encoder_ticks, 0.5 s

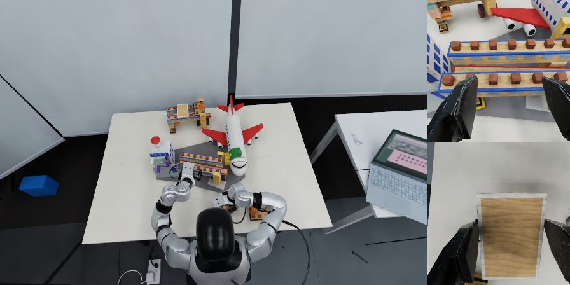R joints -69 -51 61 -31 13 65 66, 216 -57 59, -9 26 -96, 97 23 -3, 63. L joints -58 39 -8 -17 -104 71 69, 368 82 194, 83 -25 -51, -29 -96 0, 65. Camera -83 6 1153, 52 -3 -85, -9 -100 -2
1261,1471,2742,1700,2201,2782,2795,63,1393,2490,1952,1855,860,2852,2828,65

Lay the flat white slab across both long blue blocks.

1264,1530,2776,1705,2176,2810,2754,51,1392,2491,1952,1857,854,2854,2837,66
